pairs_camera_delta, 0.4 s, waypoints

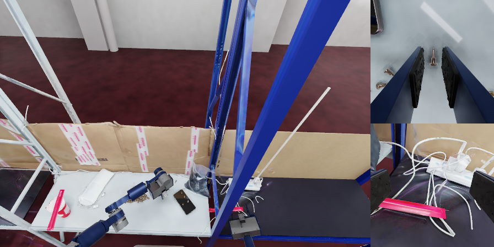R 321 510 1128, 1 -40 92, 96 -24 -12, 86. L -149 489 1256, 0 72 69, -78 44 -45, 18. Camera 1281, 2 -70 -71

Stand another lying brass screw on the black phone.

R: position x=+0 y=+0 z=+0 rotation rx=-0.1 ry=+0.1 rz=+0.0 | L: position x=-1 y=+5 z=+3 rotation rx=-1.1 ry=-0.5 rz=+0.1 grip=-1
